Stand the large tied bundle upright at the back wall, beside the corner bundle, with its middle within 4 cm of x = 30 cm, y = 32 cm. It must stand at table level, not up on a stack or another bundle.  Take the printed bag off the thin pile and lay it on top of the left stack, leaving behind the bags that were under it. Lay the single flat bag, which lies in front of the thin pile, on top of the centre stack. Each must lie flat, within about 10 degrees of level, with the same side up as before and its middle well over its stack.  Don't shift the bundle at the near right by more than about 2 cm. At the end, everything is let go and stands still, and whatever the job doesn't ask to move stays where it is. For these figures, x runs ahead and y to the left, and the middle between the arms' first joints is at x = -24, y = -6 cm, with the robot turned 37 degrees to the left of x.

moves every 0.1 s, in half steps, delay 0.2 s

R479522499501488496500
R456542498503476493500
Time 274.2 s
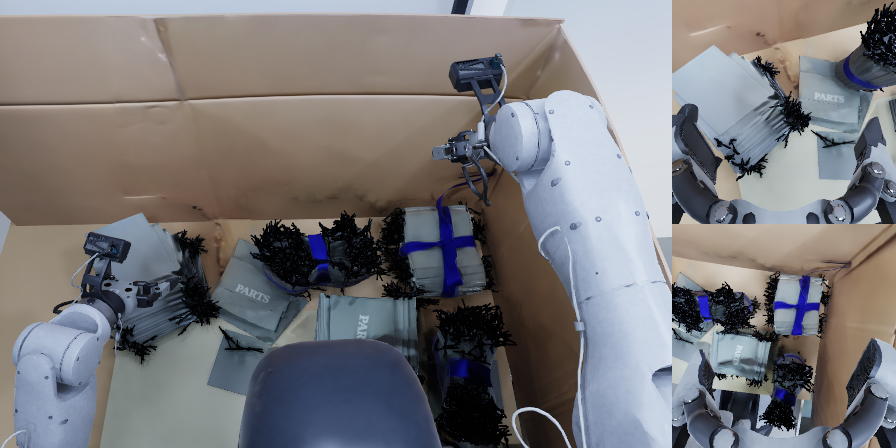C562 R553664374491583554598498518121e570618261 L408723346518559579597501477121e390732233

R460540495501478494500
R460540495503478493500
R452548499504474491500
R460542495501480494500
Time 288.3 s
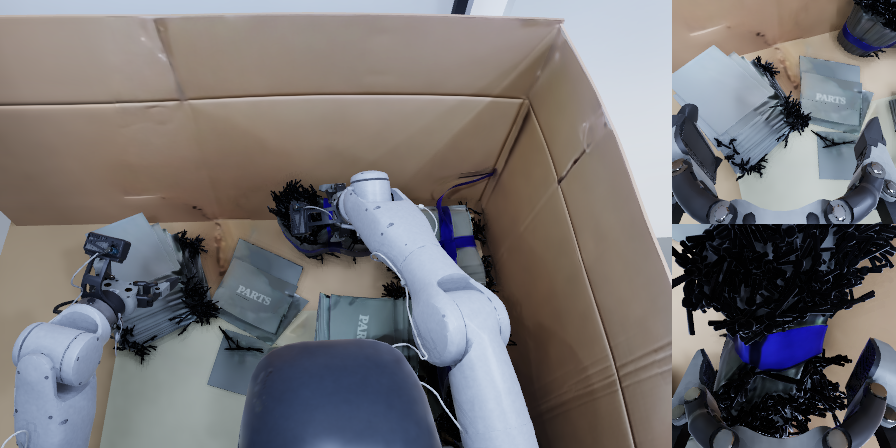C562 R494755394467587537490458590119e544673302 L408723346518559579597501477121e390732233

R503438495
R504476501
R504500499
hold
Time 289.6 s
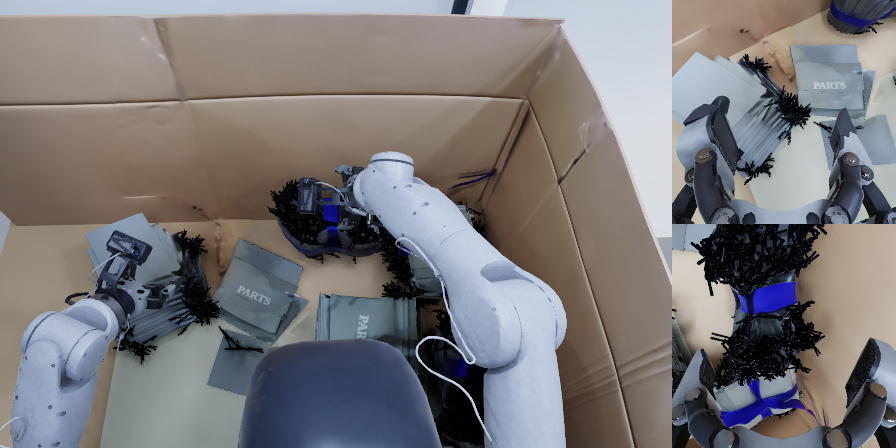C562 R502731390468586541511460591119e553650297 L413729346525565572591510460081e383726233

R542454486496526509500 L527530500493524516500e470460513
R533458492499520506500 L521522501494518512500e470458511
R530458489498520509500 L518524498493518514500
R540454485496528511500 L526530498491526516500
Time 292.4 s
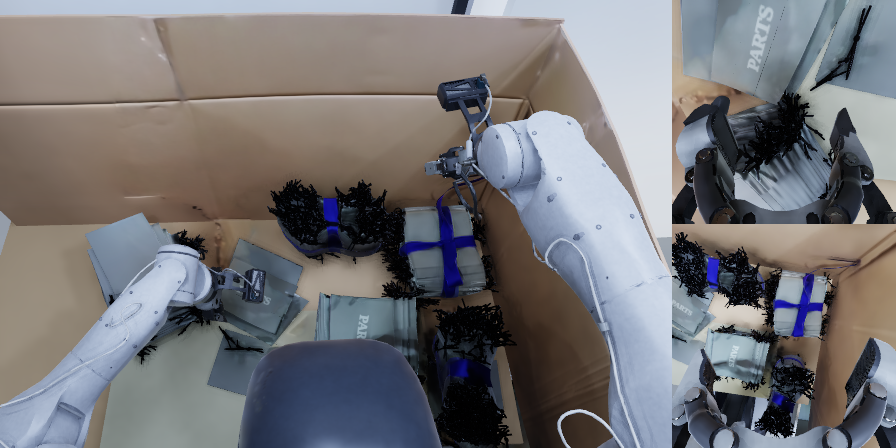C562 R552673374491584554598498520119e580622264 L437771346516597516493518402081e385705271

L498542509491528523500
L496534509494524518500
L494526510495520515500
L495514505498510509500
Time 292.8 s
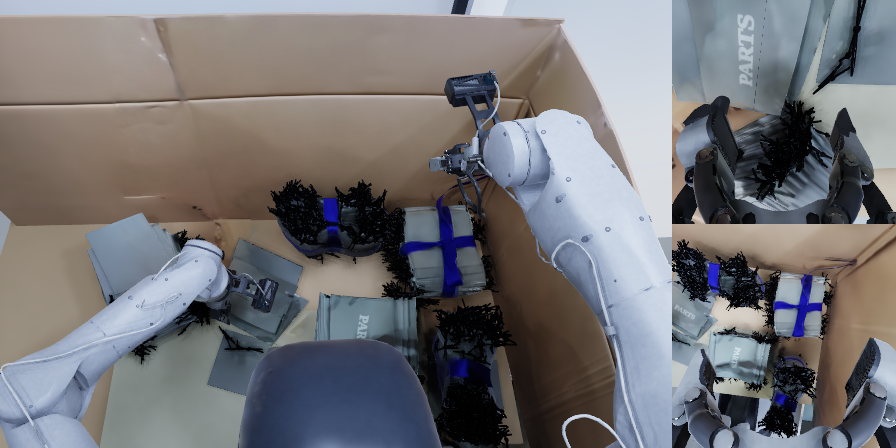C562 R553672374491583555598499518119e581621263 L439779347508599509474510404081e389693281

L495510505500508508500
L497514505497510507500e523480519
L503514503497510507500e526478523
L496510507500508508500
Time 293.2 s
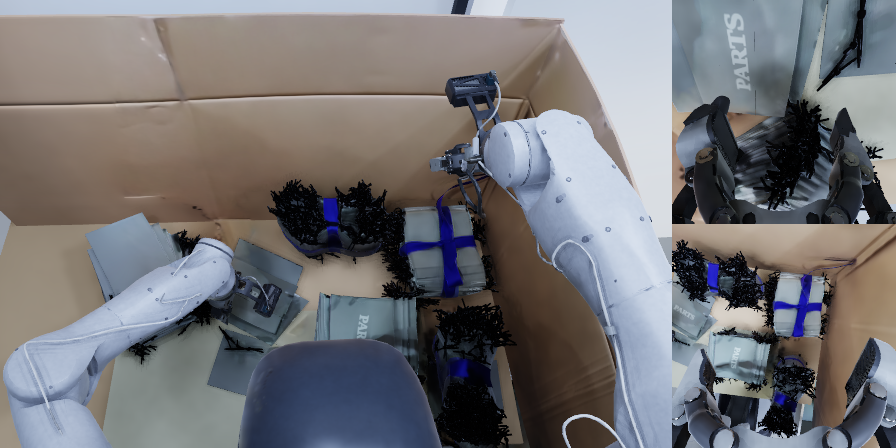C562 R553672374491583555598498518119e581621263 L439783348502600506465506407081e394688286

L499512504497508507500
L501512504497508505500
L499510504499508504500
L497506503
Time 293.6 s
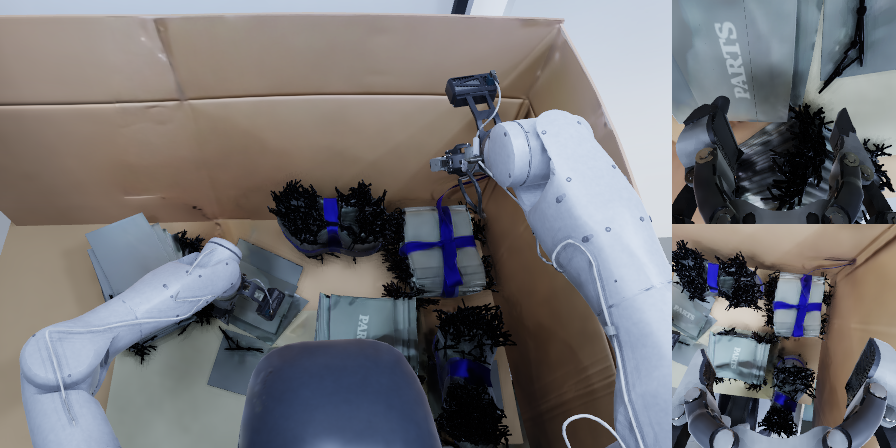C562 R553672374491583555598498518119e581621263 L439786348498600504459503409081e399686290

Le515480511
Le512480509
L495496505
hold
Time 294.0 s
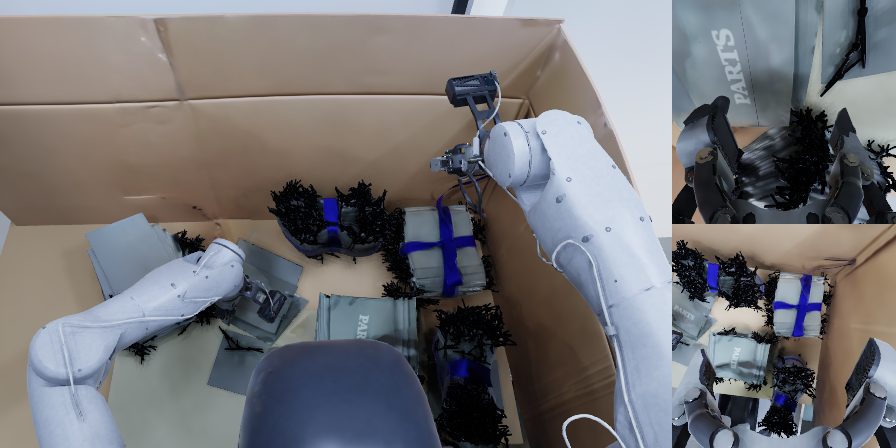C562 R553672374491583555598498518119e581621263 L440787348497600504457502410081e401684291

hold
hold
hold
hold
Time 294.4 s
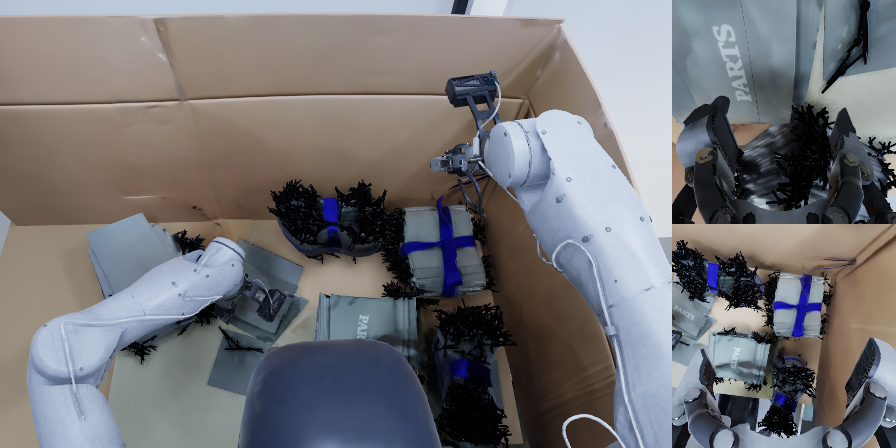C562 R553672374491583555598498518119e581621263 L439787349497600504457502410081e402683292

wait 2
L503524497
L507544494
L505546487
L502538489e525500513
L501534494e528494514
L495526497
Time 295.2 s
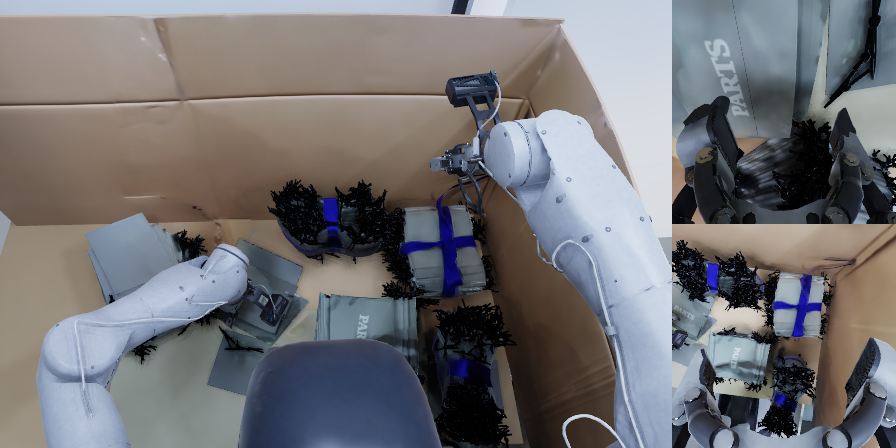C562 R553672374491583555598498518119e581621263 L441794348497600504457503410081e404686293

L498520499499498502500
L501516496
L499514494e516492509
L497514497e519488510
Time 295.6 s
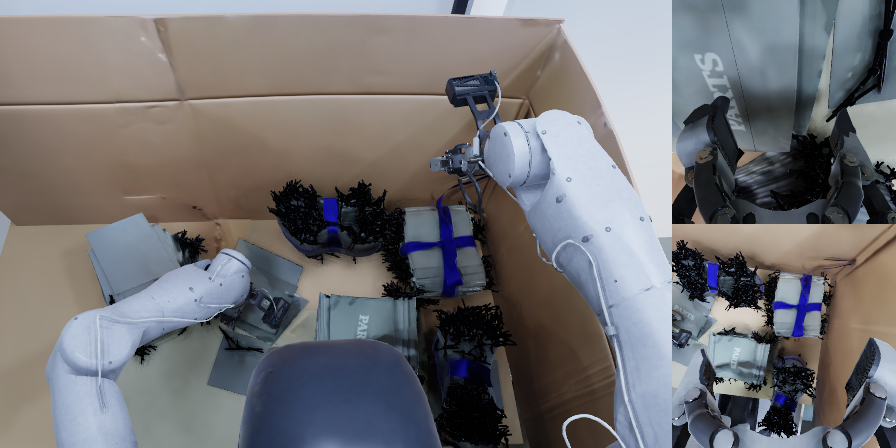C562 R553672374491583555598498518119e581621263 L441798348496600504457502410081e408686295

L494512499
L498512500
L500514498
L501514496
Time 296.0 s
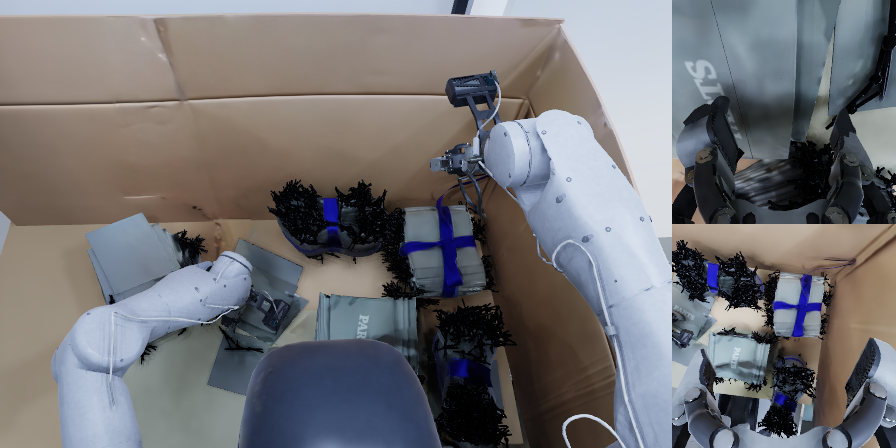C562 R553672374491583555598498518119e581621263 L440801348496600504457502410081e411685296

L499508496e512492506
L499504496e512490506
L496498501
hold
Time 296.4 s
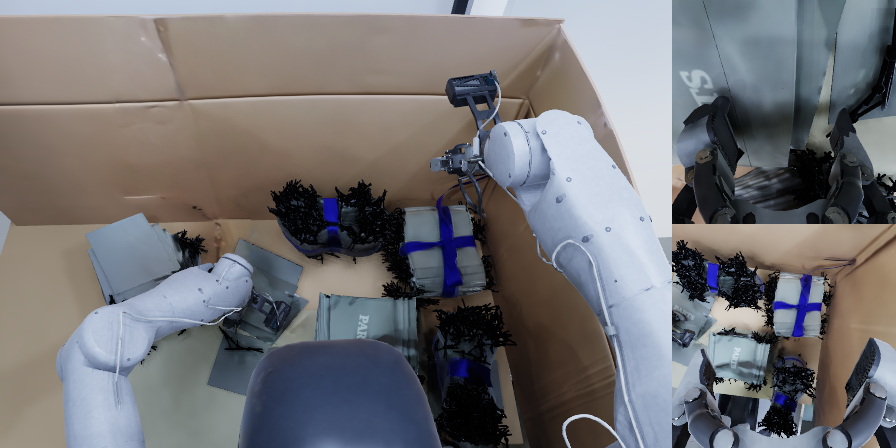C562 R553672374491583555598498518119e581621263 L441803348496600503457502410081e412686296

hold
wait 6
L500500500500500500460
L500500500500500500460
L500500500500500500460
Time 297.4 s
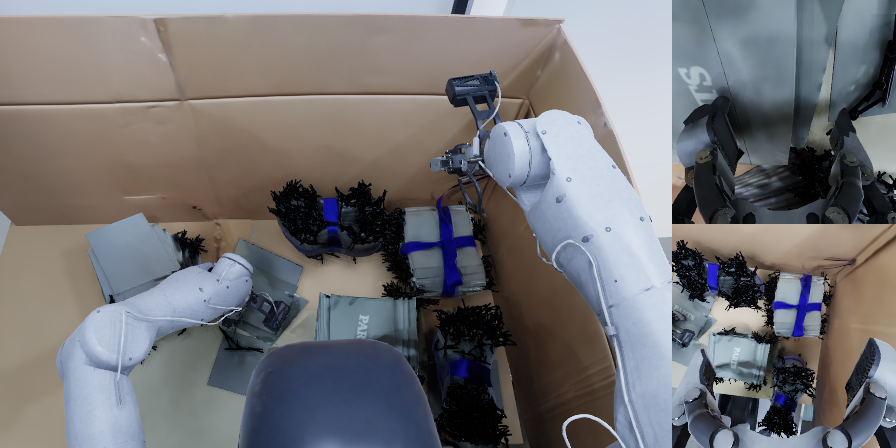C562 R553672374491583555598498518119e581621263 L440803348496600503457501410074e413685297

L500500500500500500460
L500500500500500500464
L500500500500500500481
L500500500500500500493
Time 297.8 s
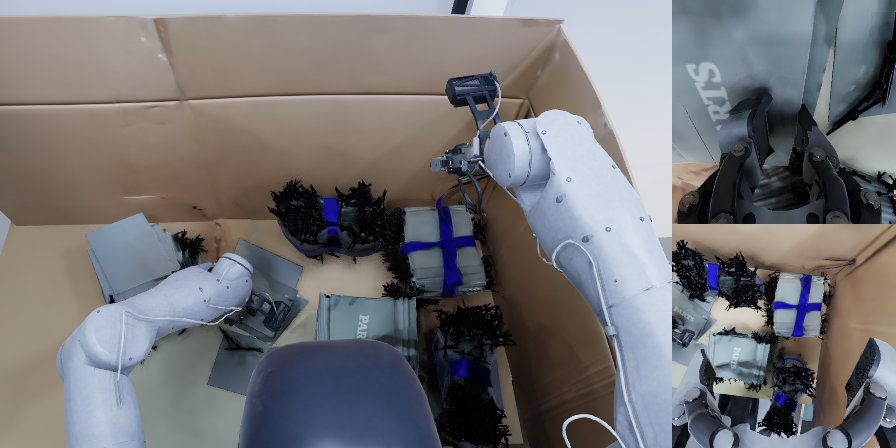C562 R553672374491583555598498518119e581621263 L440803348496600503457501410014e413685297

L500500500500500500493
L500500500500500500493
hold
hold
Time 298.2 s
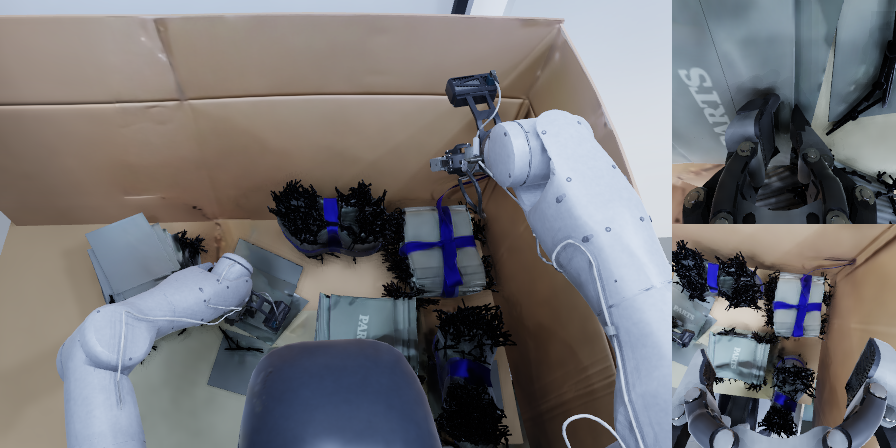C562 R553672374491583555598498518119e581621263 L440803348496600503457501410008e412684297

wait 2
L496468493504508499493
L492434485506516501493
L488406501508520500493
L490396510510524500493
L492390518512524499493
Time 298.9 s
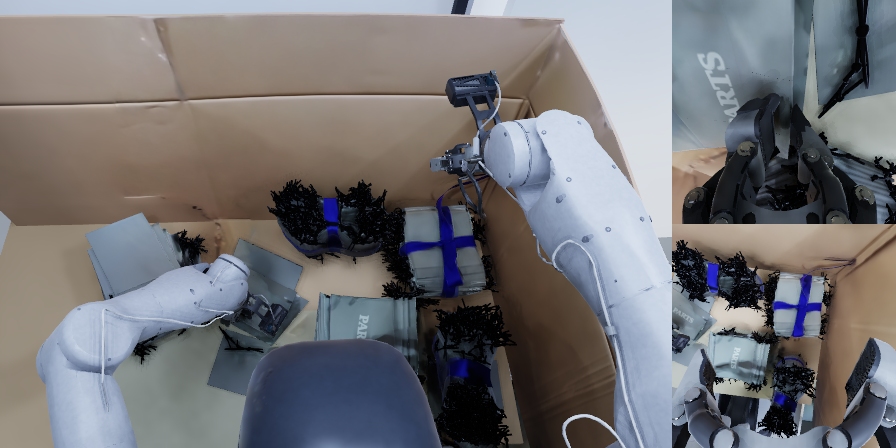C562 R553672374491583555598498518119e581621263 L440794346496600506450503413008e408677295

L492390518510524500493e480416474
L490388521510522500493e487416470
L488388521511522502493
L493434512506514501493
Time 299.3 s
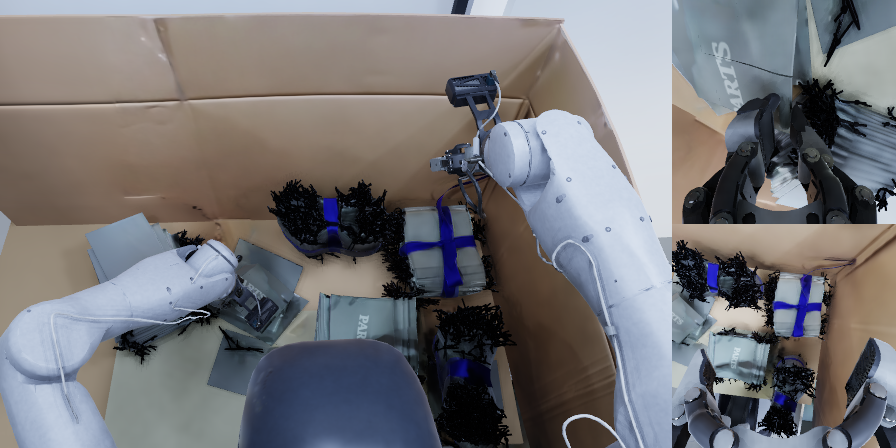C562 R553672374491583555598498518119e581621263 L438773348499599513436509424008e402662290

L497478507
hold
hold
hold
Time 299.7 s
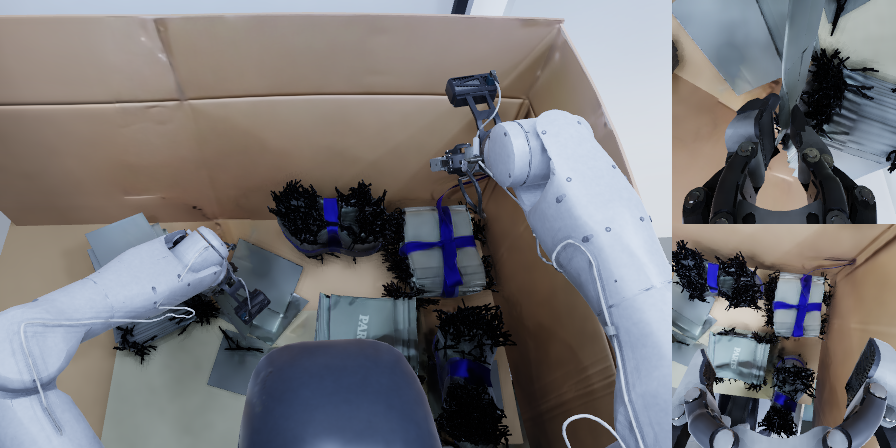C562 R553672374491583555598498518119e581621263 L437761350500599516430512430008e400654286

hold
hold
L475496518501506504493
L450492534501512506493
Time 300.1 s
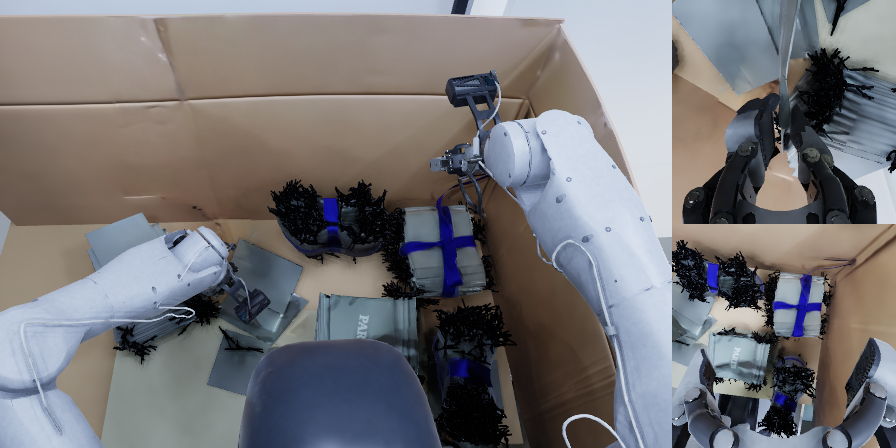C562 R553672374491583555598498518119e581621263 L437761350500599517430512430008e400654286

L439488545504512507493
L460490532503508505493e522482505
L462490531501508506493e527480508
L447488537502514508493
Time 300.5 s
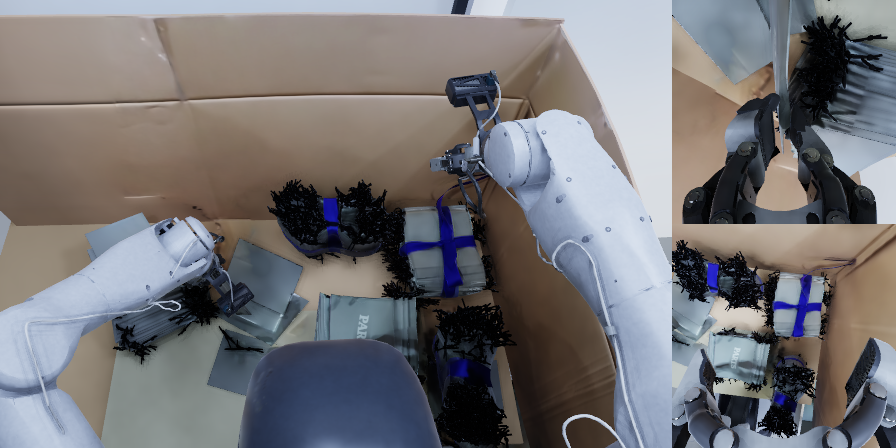C562 R553672374491583555598498518119e581621263 L429760356498598518424510436008e401654286

L435486546504514507493
L458492530501508506493
L460494530501508506493
L451494536501512506493
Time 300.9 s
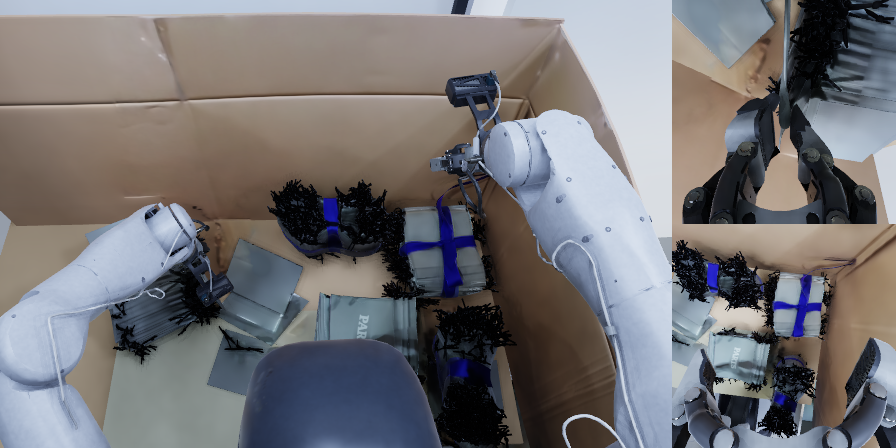C562 R553672374491583555598498518119e581621263 L419758363496598519418507443008e404652288

L436490544502512508493
L459496528501508506493
L456498523502510508493
L446500525499516506493
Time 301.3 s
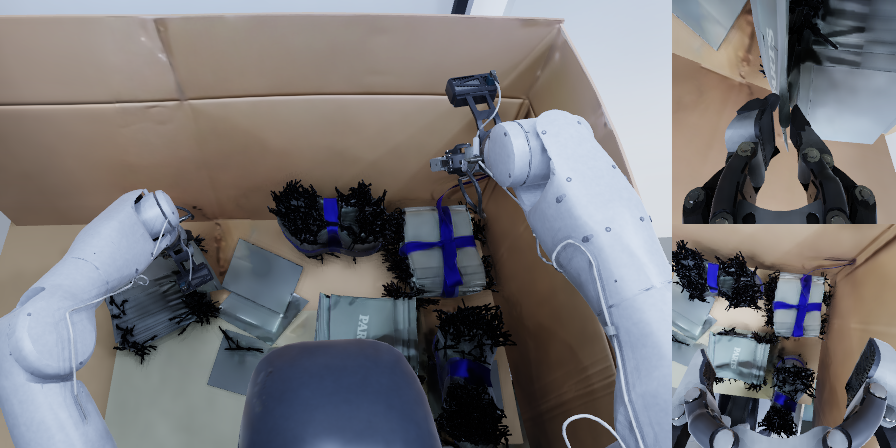C562 R553672374491583555598498518119e581621263 L411756370494598520414505450008e406654289

L431498530500514508493
L453502519501508506493
L454508505
L440514497500502502493
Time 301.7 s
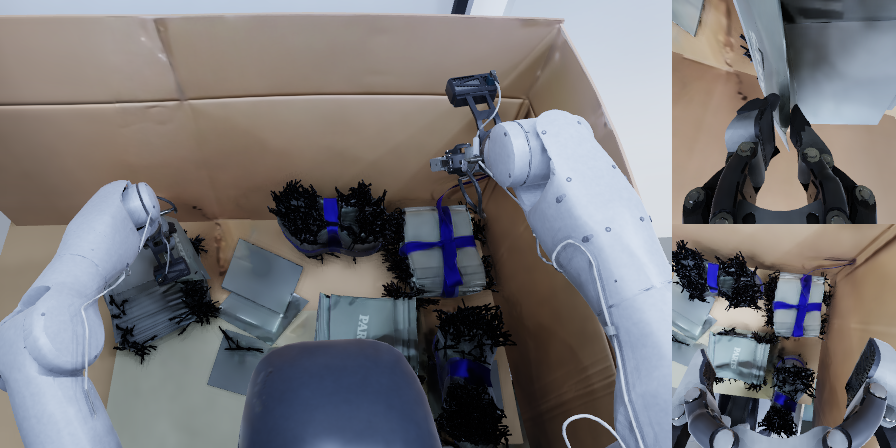C562 R553672374491583555598498518119e581621263 L399755375491597522409501459008e407657291

L433516495
L439520483
L437522476
L441522477
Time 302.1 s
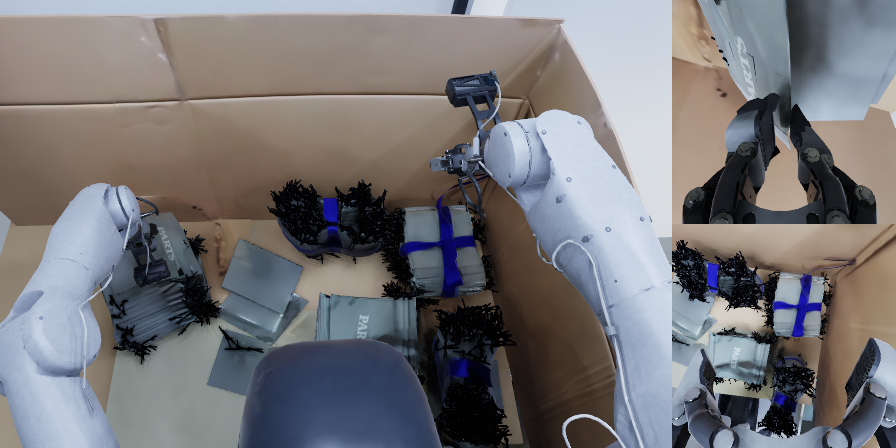C562 R553672374491583555598498518119e581621263 L389757376490597522408500460008e404660291

L447526475
L446526478
L445526476
L468516487
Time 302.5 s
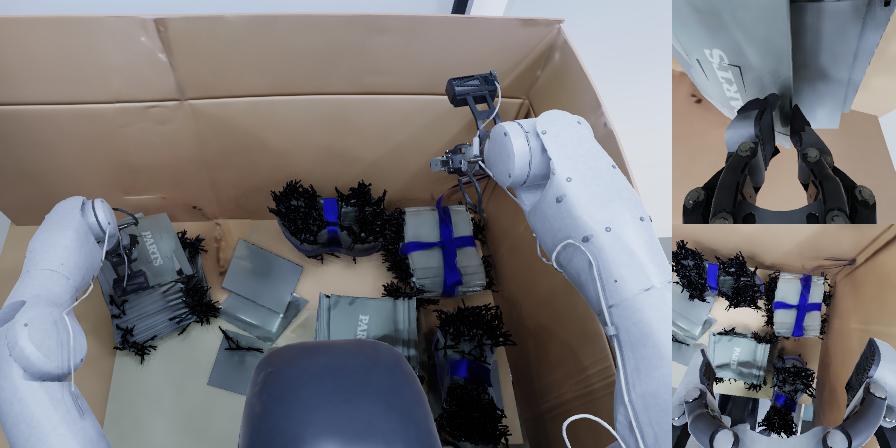C562 R553672374491583555598498518119e581621263 L377761371491597522408500461008e399663288

L477516491
L478518493
L475518487
L479514490
